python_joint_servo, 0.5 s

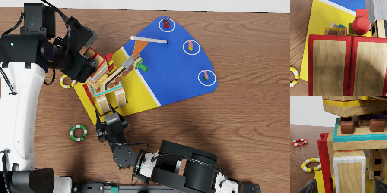R joints 73 124 45 79 47 2, 257 150 121, 90 43 1, 43 -90 -2, 46. L joints -1 91 99 -74 19 32, 351 194 276, 38 -33 -86, -60 -80 5, 77. Camera 15 40 893, 36 -3 -93, 0 -100 3
right.servo_j([1.276, 2.157, 0.777, 1.387, 0.819, 0.036])
right.gripper.move(0.046)
left.servo_j([-0.022, 1.584, 1.726, -1.300, 0.337, 0.554])
left.gripper.move(0.077)

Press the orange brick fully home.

right.servo_j([1.266, 2.174, 0.792, 1.366, 0.833, 0.021])
right.gripper.move(0.047)
left.servo_j([-0.024, 1.570, 1.734, -1.305, 0.337, 0.552])
left.gripper.move(0.078)
